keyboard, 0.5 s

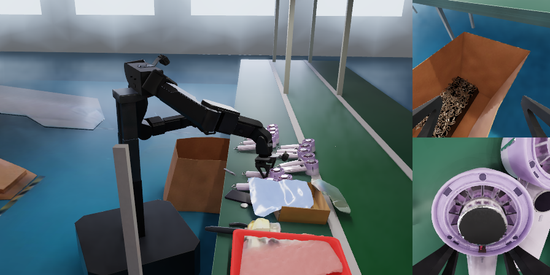R 273 753 1577, 13 99 -7, -46 0 -89, 52. L 29 823 2409, 73 53 43, 44 12 -89, 99. Base. Camera 784, 0 34 94, 100 0 0

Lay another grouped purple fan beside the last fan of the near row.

R> d2 f5 x2
